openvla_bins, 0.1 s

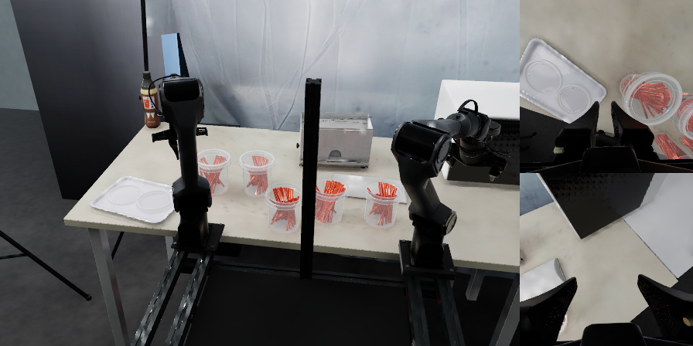R 574 -12 1265, 38 47 80, 76 33 -56, 100. L -239 -58 1439, -1 81 59, 97 -14 21, 20. Camera 836, 0 -86 -52

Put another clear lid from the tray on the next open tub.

128 128 128 128 128 128 255 119 132 123 128 119 122 51
